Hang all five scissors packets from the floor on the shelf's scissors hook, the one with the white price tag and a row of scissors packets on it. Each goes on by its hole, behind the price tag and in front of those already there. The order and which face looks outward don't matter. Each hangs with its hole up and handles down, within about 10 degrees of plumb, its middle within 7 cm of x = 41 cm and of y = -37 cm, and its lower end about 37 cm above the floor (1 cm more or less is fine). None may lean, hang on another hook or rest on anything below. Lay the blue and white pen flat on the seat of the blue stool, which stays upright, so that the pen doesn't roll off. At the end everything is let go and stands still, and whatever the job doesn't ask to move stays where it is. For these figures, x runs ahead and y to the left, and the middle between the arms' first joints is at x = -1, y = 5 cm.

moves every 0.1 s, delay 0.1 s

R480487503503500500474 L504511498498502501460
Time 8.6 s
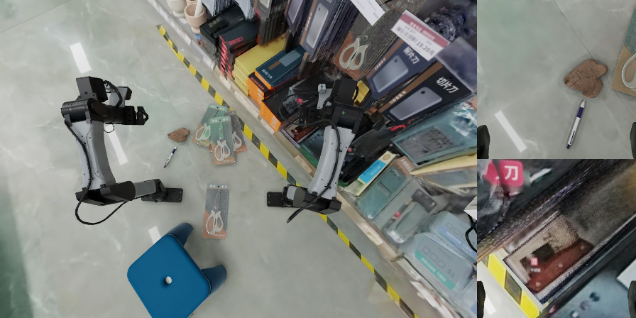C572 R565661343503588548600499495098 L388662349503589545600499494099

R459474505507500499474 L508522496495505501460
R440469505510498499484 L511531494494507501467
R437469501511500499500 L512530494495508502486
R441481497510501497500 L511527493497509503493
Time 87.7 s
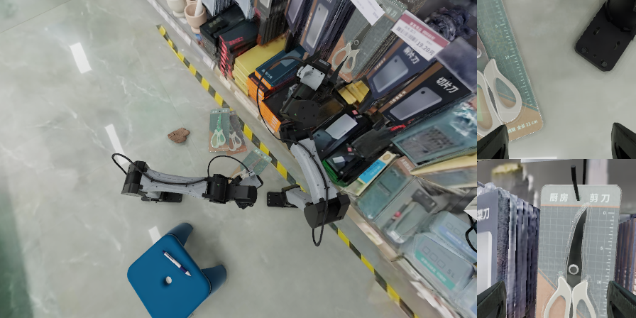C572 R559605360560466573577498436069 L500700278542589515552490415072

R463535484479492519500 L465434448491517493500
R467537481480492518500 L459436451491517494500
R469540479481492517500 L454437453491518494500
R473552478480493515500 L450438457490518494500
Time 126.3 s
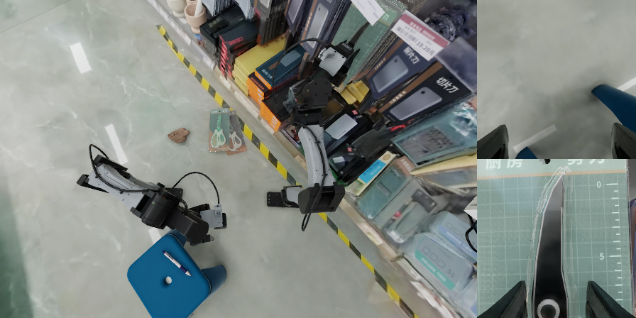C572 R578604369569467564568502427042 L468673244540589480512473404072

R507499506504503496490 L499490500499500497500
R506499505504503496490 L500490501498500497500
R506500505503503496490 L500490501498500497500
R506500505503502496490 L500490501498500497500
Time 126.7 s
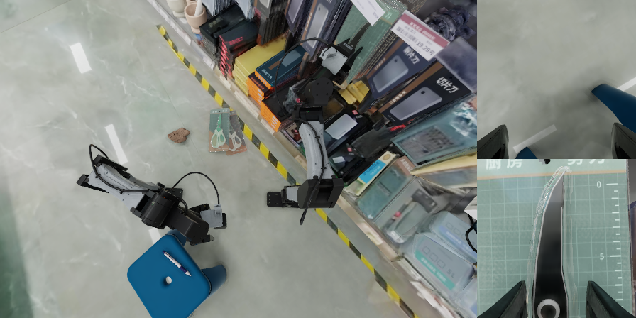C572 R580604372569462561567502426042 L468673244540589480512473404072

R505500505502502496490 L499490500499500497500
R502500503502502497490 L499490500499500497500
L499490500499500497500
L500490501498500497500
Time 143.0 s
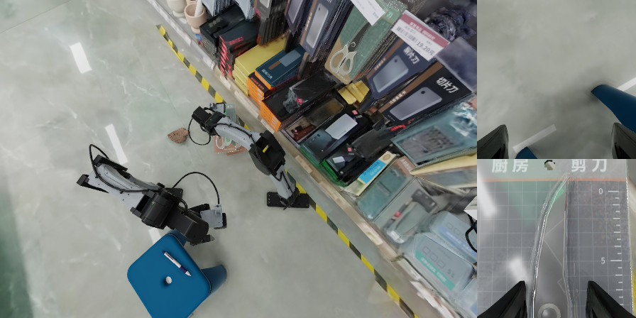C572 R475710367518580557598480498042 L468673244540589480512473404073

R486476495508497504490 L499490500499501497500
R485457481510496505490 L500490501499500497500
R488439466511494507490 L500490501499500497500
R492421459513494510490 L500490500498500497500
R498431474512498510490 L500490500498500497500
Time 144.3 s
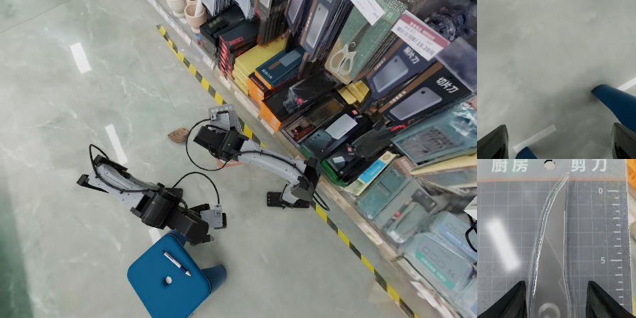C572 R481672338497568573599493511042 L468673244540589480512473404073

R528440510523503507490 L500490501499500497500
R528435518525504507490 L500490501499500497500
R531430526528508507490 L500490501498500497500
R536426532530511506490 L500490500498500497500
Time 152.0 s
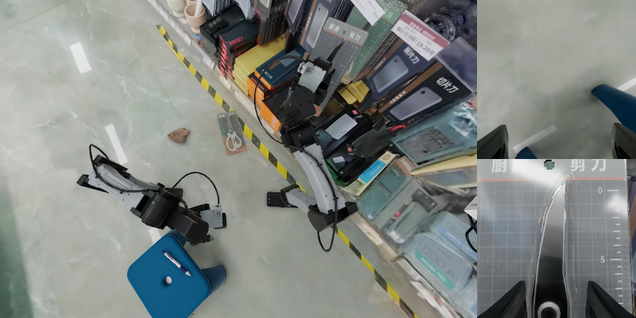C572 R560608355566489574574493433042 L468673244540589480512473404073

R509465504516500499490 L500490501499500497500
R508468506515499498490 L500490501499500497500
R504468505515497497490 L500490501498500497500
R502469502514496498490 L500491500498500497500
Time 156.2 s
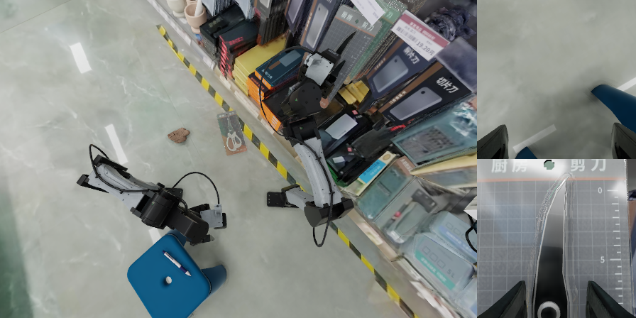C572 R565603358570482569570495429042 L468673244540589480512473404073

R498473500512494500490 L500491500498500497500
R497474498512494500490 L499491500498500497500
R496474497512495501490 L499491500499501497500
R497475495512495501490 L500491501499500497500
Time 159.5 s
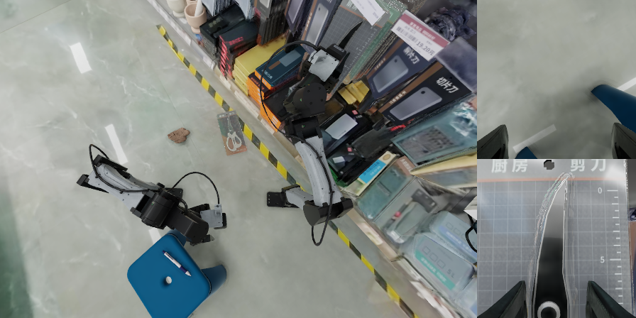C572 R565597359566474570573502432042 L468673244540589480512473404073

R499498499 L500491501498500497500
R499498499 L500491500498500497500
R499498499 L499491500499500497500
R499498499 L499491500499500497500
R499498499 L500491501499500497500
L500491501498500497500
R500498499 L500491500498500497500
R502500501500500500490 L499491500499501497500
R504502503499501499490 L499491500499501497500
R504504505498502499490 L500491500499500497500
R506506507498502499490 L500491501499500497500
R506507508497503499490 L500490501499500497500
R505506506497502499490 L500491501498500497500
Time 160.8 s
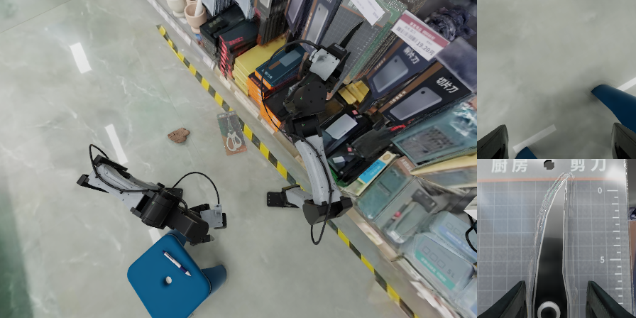C572 R566598360567475569572501431042 L468673244540589480512473404073

R503504504 L499491500498500497500
R502502502 L499491500499500497500
R501502502 L499491500499500497500
R501502502 L500490501499500497500
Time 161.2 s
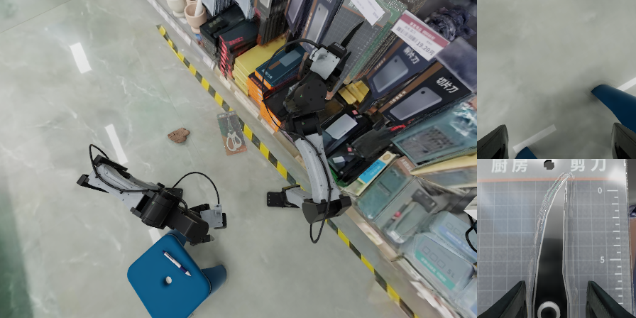C572 R567598361568475569571501430042 L468673244540589480512473404073

R501502502 L500491501498500497500
R501502502 L500491500498500497500
R501502502 L499491500498501497500
R501503502 L499491500499501497500
R501503502 L499491500499500497500
R500503502 L499491500499500497500
R500503502 L500491501499500497500
R500503502 L500491501498500497500
R500503502 L500491500498500497500
R502504503498501499490 L499490500498500497500
R505505505498502499490 L499490500499500497500
R505505505 L500491500499500497500
R505505506498502499490 L500491501499500497500
R505505505498502499490 L500491501498500497500
R505505504498502500490 L500490500498500497500
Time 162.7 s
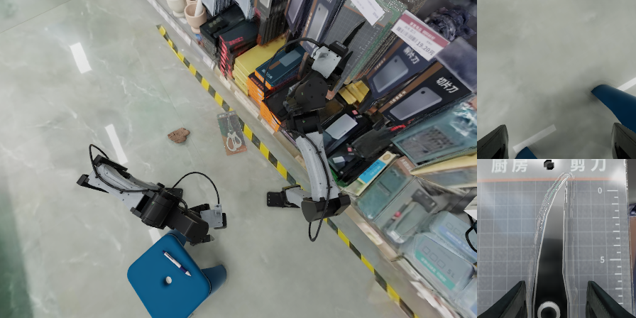C572 R569599362569476568570499428042 L468673244540589480512473404073

R504503503 L499491500499501497500
R502502502 L499491500499501497500
R501502501 L500491501499500497500
R501502500 L500491501499500497500
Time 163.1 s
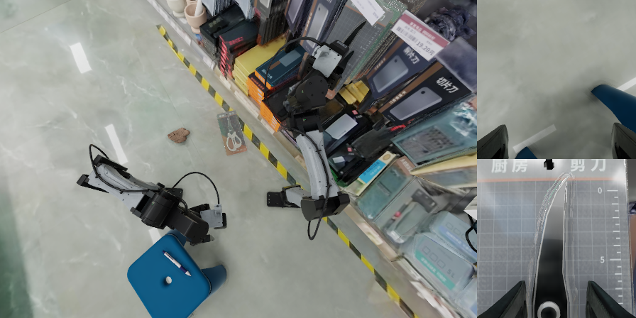C572 R570600363570476567569499427042 L468673244540589480512473404073

R500502501 L500490500499500497500
R500502501 L499490500498500497500
R500502501 L499491500498500497500
R500502501 L500491501498500497500
R500502501 L500491500499500497500
R501502500 L500491500499501497500
R501502500 L499491500499500497500
L500491501499500497500
L500491501499500497500
R504505502500501499490 L500491501498500497500
R507508505 L499490500498500497500
R512509510503502496490 L499491500498500497500
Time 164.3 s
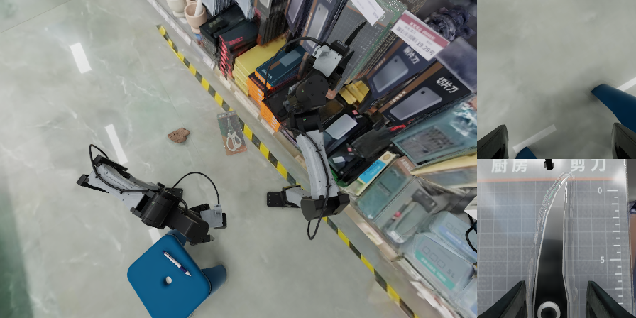C572 R571600363571476566568499427042 L468673244540589480512473404073

R513510515505502494490 L499491500499500497500
R514510517507502493490 L500491500499500497500
R514509516506503492490 L500491501499500497500
R510508511503503494490 L500491501498500497500
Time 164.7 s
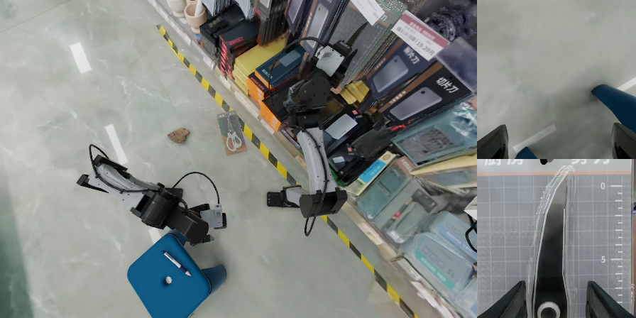C572 R574601366570470564568501427042 L468673244540589480512473404073

R508508508503503493490 L500491500498500497500
R508509507503504493490 L499491500499501497500
R509509508503504492490 L499491500499501497500
R510509508503505492490 L500491500499500497500
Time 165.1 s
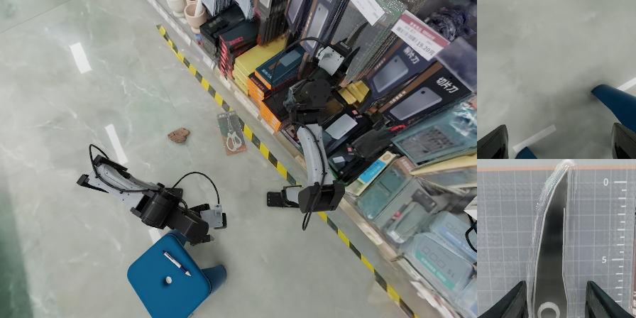C572 R576601368569463562567502426041 L468673244540589480512473404073

R510509508503505491490 L500491501499500497500
R509510507502505492490 L500491501499500497500
R507510505500504494490 L500491501498500497500
R505511503498504496490 L499491500498500497500
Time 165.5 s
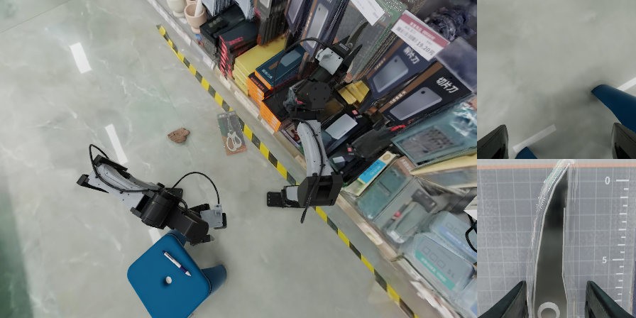C572 R578601370568455558565502424041 L468673244540589480512473404073

R505511503497503497490 L499491500498500497500
R505510503497503497490 L499491500499500497500
R505511503497503497490 L500491500499500497500
R505511503497503497490 L500491501499500497500
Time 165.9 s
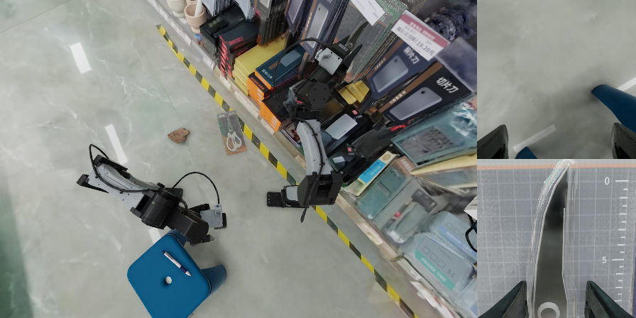C572 R578601370568454557565503424041 L468673244540589480512473404073

R505511503497503497490 L500490501498500497500
R505511503497503497490 L500491500498500497500
R505511503497503497490 L499491500499501497500
R505510503496503498490 L499491500499501497500
R505510503496503499490 L500491501499500497500
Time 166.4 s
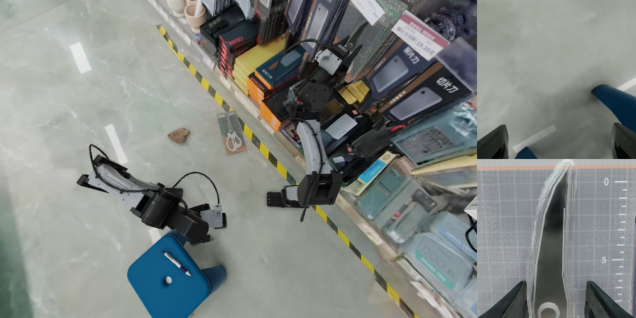C572 R578601370568453557565502424041 L468673244540589480512473404073

R505510504496503499490 L500490501499500497500
R505510504496503499490 L500491500499500497500
R500504496497501503490 L499490500498500497500
R496497489498499507490 L500490500498500497500
R495498488496499509490 L500491500498500497500
R496499486495500510490 L500491500499500497500
R494496483496500509490 L500491500499500497500
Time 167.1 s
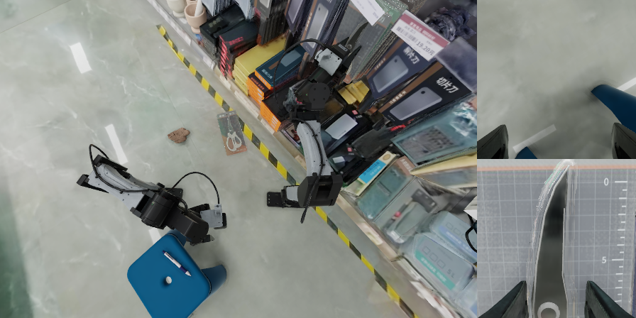C572 R578602370569457558565501424041 L468673244540589480512473404073

R495496482496501509490 L500491501499500497500
R494496483495501510490 L500491501499500497500
R493497484493501512490 L500491500498500497500
R493497482493501513490 L499491500498500497500
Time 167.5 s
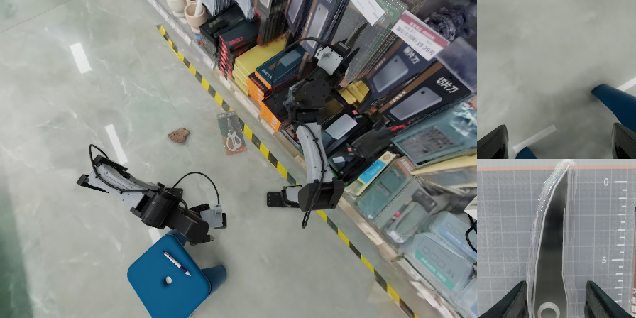C572 R576602369571465561565501424041 L468673244540589480512473404073

R494498480492501513490 L499491500498500497500
R499501485494502509490 L500491500499501497500
R501503491495502506490 L500491501499500497500
R503505496497502504490 L500491501499500497500
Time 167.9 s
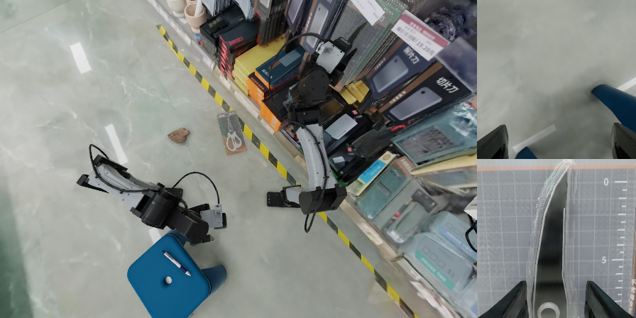C572 R574602367573476563565501424041 L468673244540589480512473404073

R502504498498501503490 L500491500499500497500
R502503500498501502490 L499491500499500497500
R502504501498501502490 L500490500498500497500
R504504502498501502490 L500490500498500497500
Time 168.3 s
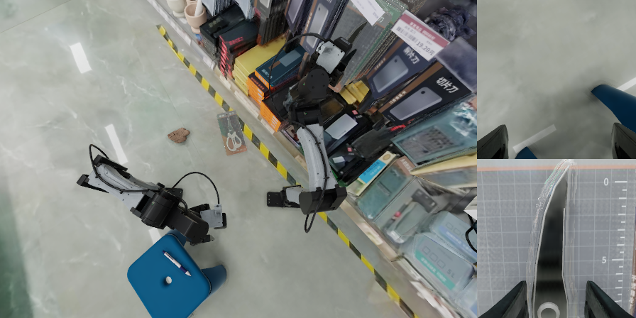C572 R574603367574477564566500424041 L468673244540589480512473404073

R502502501 L500491500498500497500
R501501500499501501490 L500491500499501497500
L500491500499501497500
L500491500499500497500
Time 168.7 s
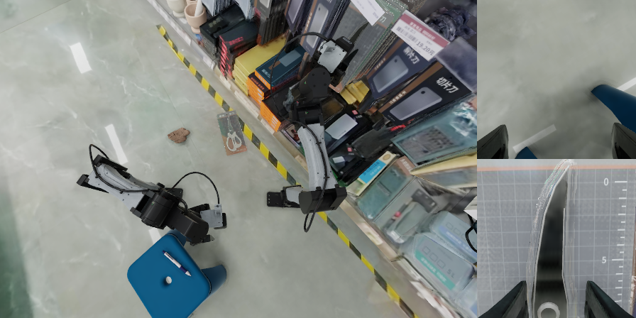C572 R575603368574478563565500424041 L468673244540589480512473404073

L500491500499500497500
L500491501499500497500
L500491501498500497500
L500491501498500497500
L499491500498500497500
L499491500499500497500
L499491500499501497500
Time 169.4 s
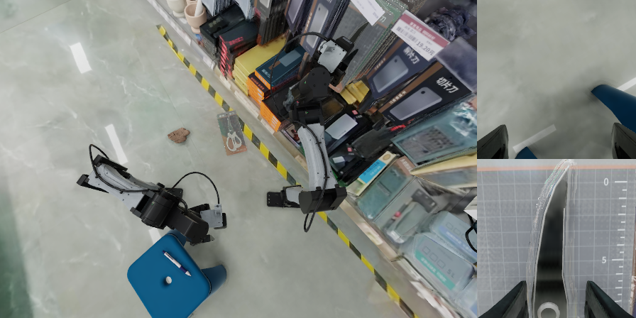C572 R575603368574478563565500424040 L468673244540589480512473404073

L500490500499500497500
L500491501499500497500
L500491501498500497500
L500490500498500497500
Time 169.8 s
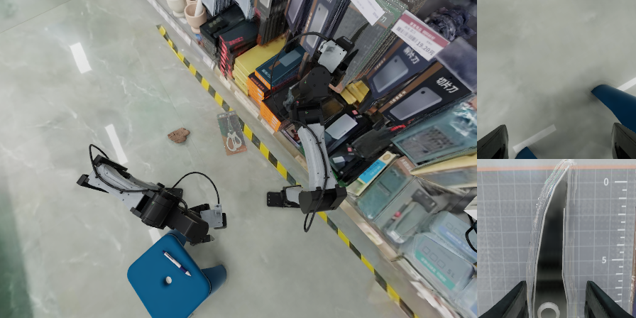C572 R576603367575479563564500423040 L468673244540589480512473404073

L499491500498500497500
R503505505499500499490 L499491500499501497500
R505509509498500498490 L499491500499500497500
R505511511 L500491500499500497500
R507511513498500498490 L500491501499500497500
R507511514498500497490 L500491501498500497500
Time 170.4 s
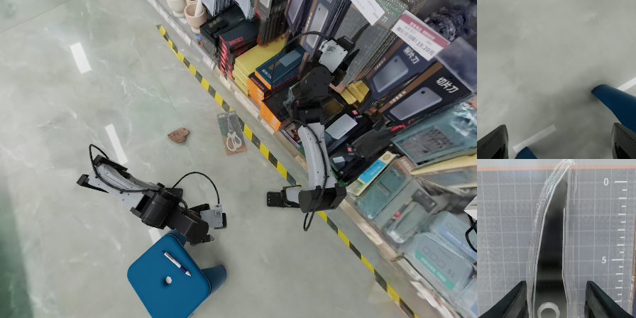C572 R577603368575478562564501423040 L468673244540589480512473404073

R507512515498500497490 L500491501498500497500
R505506511499500497490 L499491500498500497500
R503501506500499498490 L499491500499500497500
R501501505 L499491500499501497500
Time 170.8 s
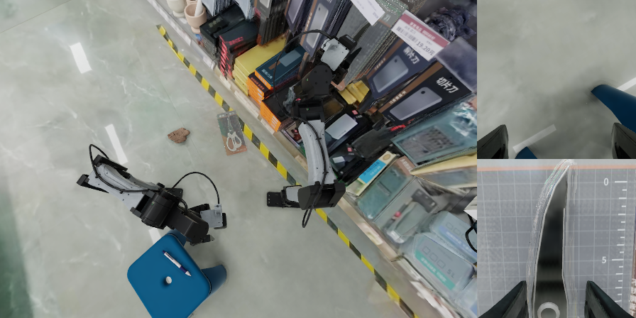C572 R579603370576477561563502422040 L468673244540589480512473404073

R501501504 L500490500499500497500
R501501504 L500491501499500497500
R500501504499499498490 L500491501498500497500
R500501504 L500491501498500497500
R501501504 L499490500498500497500
R500501504 L499491500499500497500
R500501504 L499491500499500497500
R500501504 L500491501499500497500
R500501504 L500491501499500497500
R501501504 L500491500498500497500
R500501504 L499491500498501497500
R500501503 L500491500498500497500
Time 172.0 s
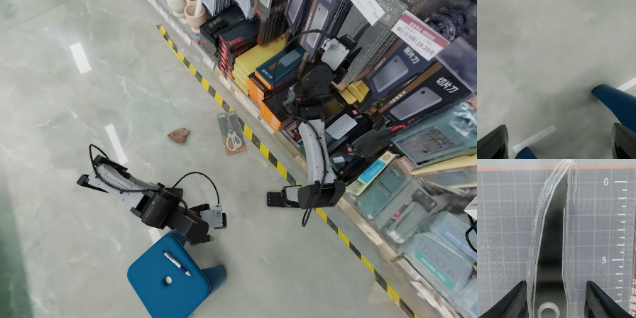C572 R579603370576477560563502422040 L468673244540589480512473404073

R499501503 L500491500499500497500
R499501503 L499491500499500497500
R499501503 L500491500499500497500
R499501503 L500491501499500497500
R499501503 L500491501498500497500
R499501503 L500491500498500497500
R499501502 L499491500498501497500
L499491500499501497500
L499491500499500497500
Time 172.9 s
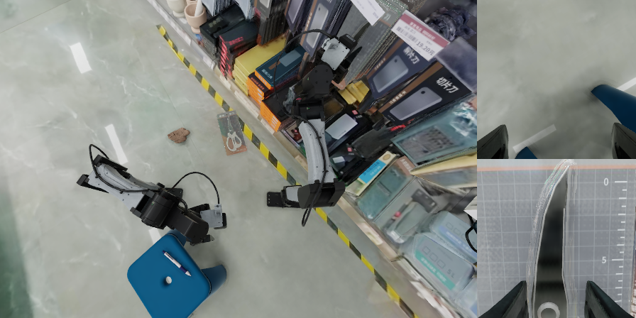C572 R579603371576476561563501422040 L468673244540589480512473404073

L499491500499500497500
R499501501499499499532 L500491501499500497500
R499501500499499499532 L500491501498500497500
R500501500499499500528 L500491500498500497500
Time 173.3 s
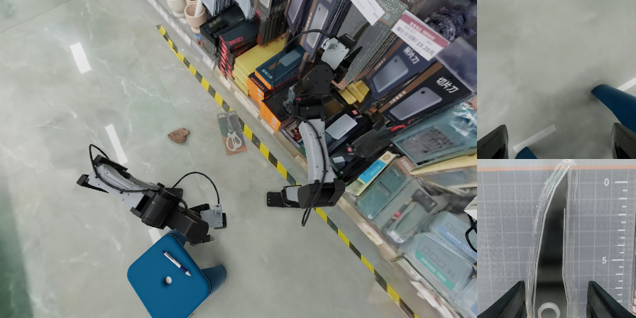C572 R579603371575476561563501423056 L468673244540589480512473404073

L499491500498500497500
R501501499 L499491500499501497500
R501502499 L500491500499500497500
R501502498 L500491500499500497500
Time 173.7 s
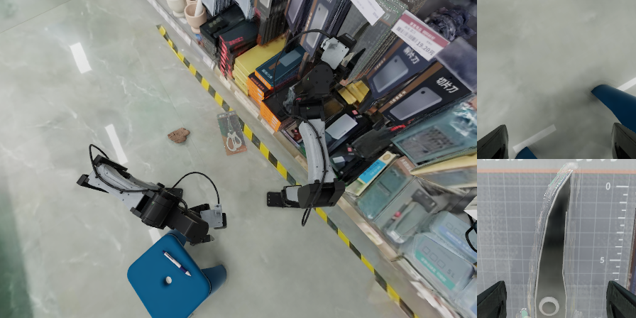C572 R579603371574475562564500423069 L468673244540589480512473404073

R486505487 L500491501499500497500
R470509476 L500491501499500497500
R456515465497495503500 L500490500498500497500
R453514456497493506500 L500491500498500497500
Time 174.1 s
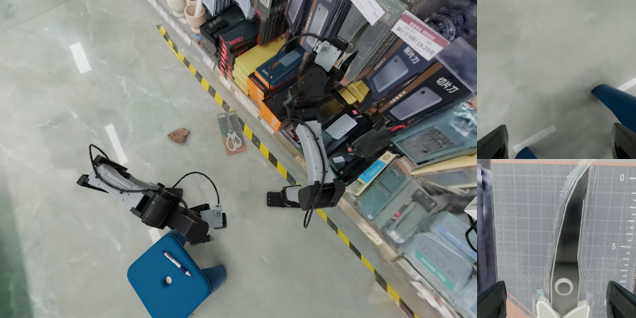C572 R572606371572477566567497426069 L468673244540589480512473404073

R457514453496490509500 L500491500498500497500
R457522458492489511500 L500491500499500497500
R454536472486488511500 L500491500499500497500
R451547483482488510500 L500491500499500497500
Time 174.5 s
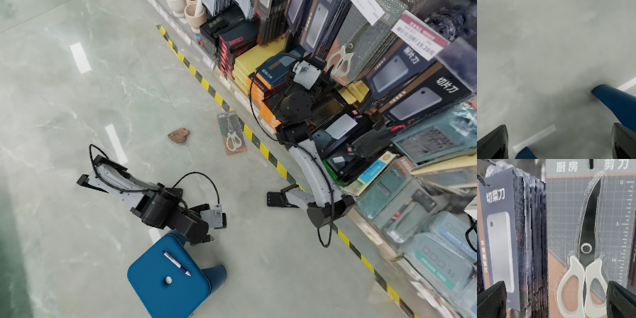C572 R553607359560482578580502440069 L468673244540589480512473404073

R451555495479489507500 L500491501499500497500
R453554501479489505500 L500491501498500497500
R455551504481489503500 L500491500498501497500
R454552506481487502500 L499491500498501497500
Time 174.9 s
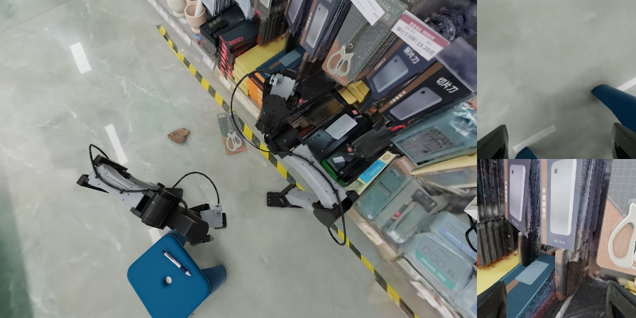C572 R533621358544500590590497456069 L468673244540589480512473404073

R452552504481486501500 L499491500499500497500
R450549502482484502500 L499491500499500497500
R449549500481484503500 L500491500499500497500
R449549499481484503500 L500491501498500497500
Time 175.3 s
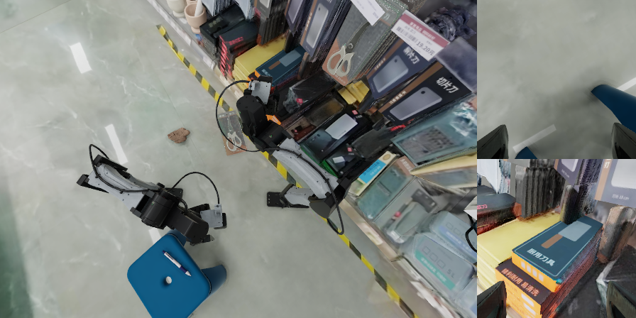C572 R516637362527519594596489474069 L468673244540589480512473404073

R451551500480486502500 L500491500498500497500
R453553500479486502500 L499491500499501497500
R457556502478488501500 L499491500499501497500
R460557503477489501500 L500491501499500497500
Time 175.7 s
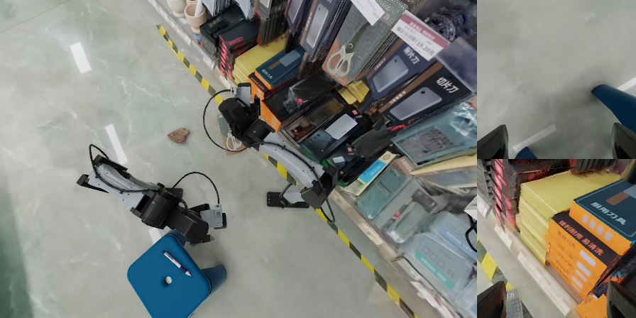C572 R499655364511539591599486494069 L468673244540589480512473404073

R464558504477490501500 L500491501499500497500
R468560505476491500500 L500491500499500497500
R474562508476493501500 L499490500498500497500
R480563511475494501500 L500491500498500497500
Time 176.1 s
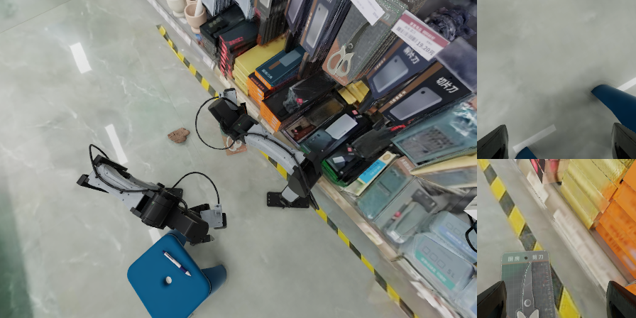C572 R486675366500561579598485512069 L468673244540589480512473404073

R486565512475496502500 L500491501498500497500
R489565511475496502500 L500491500499500497500
R492561509478496502500 L499491500499501497500
R495558507480497503500 L499491500499501497500
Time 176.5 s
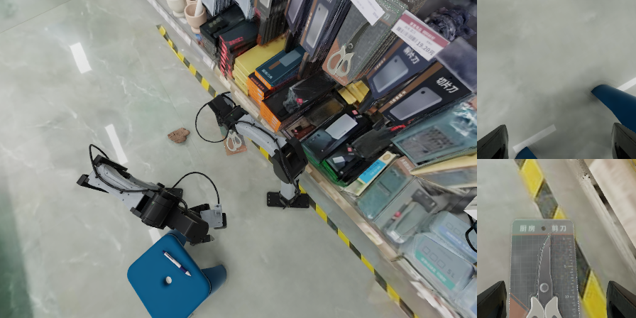C572 R481697371495580560597491521069 L468673244540589480512473404073

R498550504486498502500 L500491501499500497500
R498544503492498502500 L500491501499500497500
R498539502497499501500 L500491500499500497500
R500542500 L500491500498500497500
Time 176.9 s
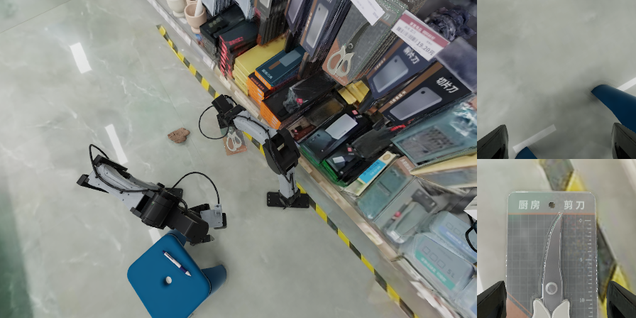C572 R480713372490588547597498524069 L468673244540589480512473404073

R502533500 L500490500498500497500
R503521501 L500491500498500497500
R503509502 L499491500499500497500
R504505502 L500491500499500497500
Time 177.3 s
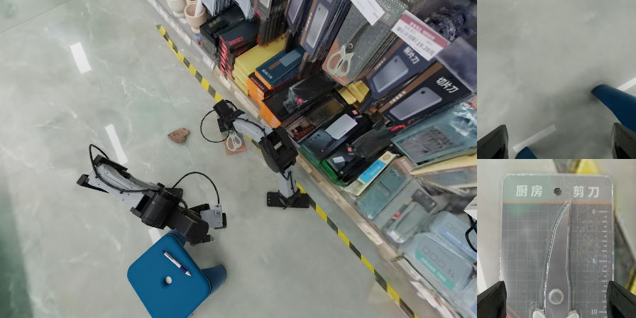C572 R479721372489588545597499525069 L468673244540589480512473404073

R506506500501501497500 L500491501499500497500
R506506499500501497500 L500491501499500497500
R506505499500501497500 L500491500498500497500
R506504499500501497500 L499490500498501497500
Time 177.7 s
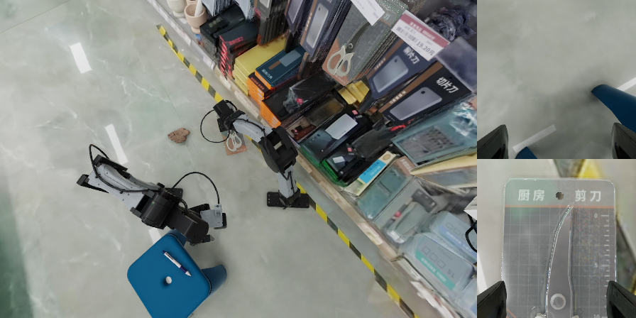C572 R479721372488588546597500525069 L468673244540589480512473404073

R506505499500501497500 L499491500498500497500
R506505498500501497500 L500491500499500497500
R507504498499502497500 L499491500499500497500
R506504499499502497500 L500491501499500497500
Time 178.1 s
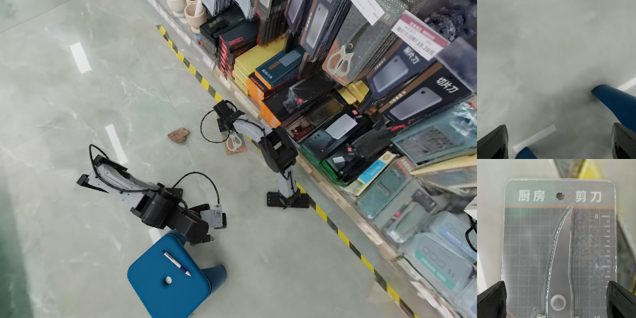C572 R479722372488588547597500525069 L468673244540589480512473404073

R506503499500502497500 L500491501499500497500
R506503499500502497500 L500491501498500497500
R507511498500502497500 L499491500498500497500
R507518497500502497500 L499491500498501497500
R507522496500502497500 L499491500499501497500
R506517498500503498500 L500491500499500497500
